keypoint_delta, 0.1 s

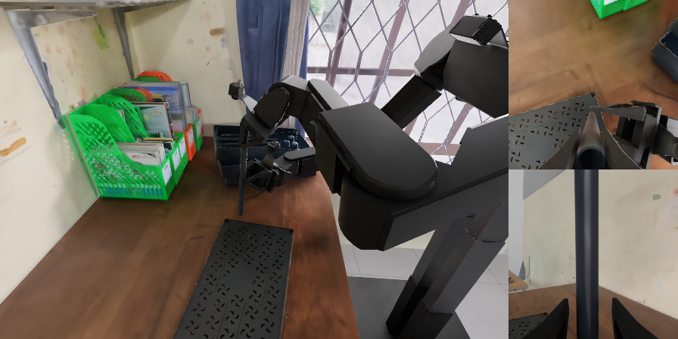R -30 419 590, -63 -35 -69, -71 -8 70, 33. L -22 303 581, -52 80 29, 49 -1 87, 17. Camera 663, 0 55 83, 100 0 0

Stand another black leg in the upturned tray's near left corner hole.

R517505525499506497493506504 L499499497491499486507499516
